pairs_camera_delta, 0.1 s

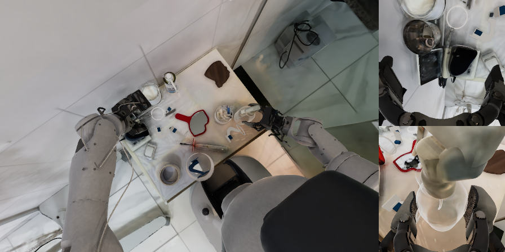R 242 -52 900, -89 -30 35, 35 -93 10, 71. L -211 -38 812, 16 -26 95, 62 78 10, 120. Camera 995, 0 -11 -99

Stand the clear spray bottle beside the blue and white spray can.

R: position x=+1 y=+0 z=-12 rotation rx=-0.1 ry=+0.1 rz=+0.0 grip=-20 | L: grip=+1
